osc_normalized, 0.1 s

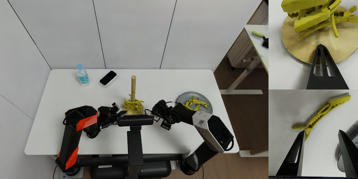R 215 -215 54, 32 -12 -94, 83 -44 34, 45. L 285 36 15, 54 -76 -37, -82 -57 -2, 0. Camera -151 5 953, 54 -2 -84, -1 -100 2

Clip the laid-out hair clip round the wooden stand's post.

[-0.021, -0.008, 0.004, 0.110, -0.092, -0.213, 0.02, 0.002, 0.004, 0.000, 0.000, -0.005, 0.000, 1.00]
